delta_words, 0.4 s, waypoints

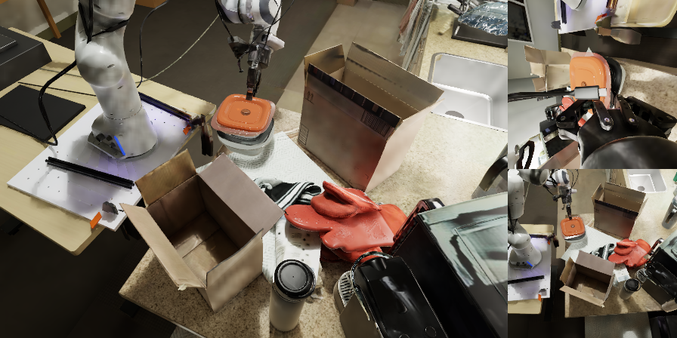R -13 702 897, -22 63 -75, 14 78 61, 31. Camera 845, 0 77 64, 100 0 0

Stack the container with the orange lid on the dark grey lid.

R right 7 down 7 away 1 tipaway 1 ccw 1 tipright 1 close 30
